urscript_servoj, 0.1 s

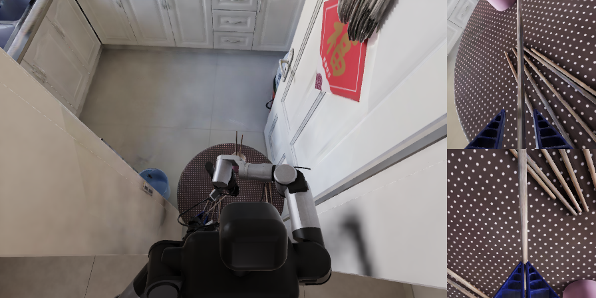R joints -88 -18 85 -76 -83 82 -142, 326 1 101, -12 -10 -99, 75 64 -16, 4. L joints 34 43 -44 -136 -48 34 75, 205 134 99, 75 -29 -59, -64 -55 -54, 30. Camera 37 37 1314, 39 0 -92, -2 -100 -1
servoj([-1.5386, -0.3194, 1.4864, -1.3237, -1.4500, 1.4265, -2.4761]) # right
rq_move(244) # right
servoj([0.6015, 0.7538, -0.7663, -2.3654, -0.8423, 0.5892, 1.3011]) # left
rq_move(180) # left

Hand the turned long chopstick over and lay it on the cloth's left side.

rq_move(255) # right
servoj([0.5828, 0.7489, -0.7682, -2.3566, -0.8270, 0.5953, 1.3057]) # left
rq_move(178) # left
